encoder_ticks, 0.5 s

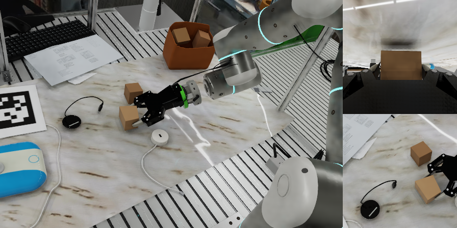R joints -39 -56 16 90 56 20 37, 564 13 40, 15 87 -47, -98 18 1, 65. Camera -33 464 831, 49 -52 -70, -54 -81 23
1605,1412,2235,3071,2682,2278,2470,65

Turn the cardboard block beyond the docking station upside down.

1590,1369,2238,3037,2686,2245,2458,26
